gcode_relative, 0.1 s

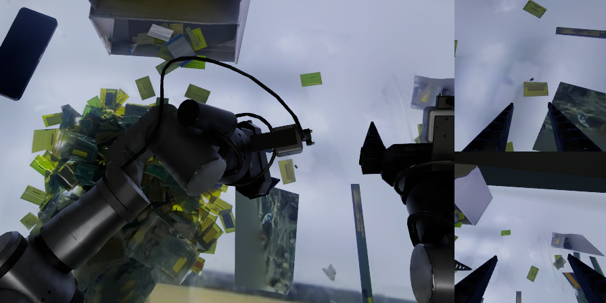R 442 -237 213, 81 8 -58, 12 -99 3, 103. L 405 -54 38, 15 -55 -82, -96 -26 0, 52. Camera 186 7 1004, 24 2 -97, 9 -100 0

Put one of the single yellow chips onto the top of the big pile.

T2 G91 G1 X0.1 Y-7.6 Z-6.2 A0.1 B-0.1 C0.1 S51.6
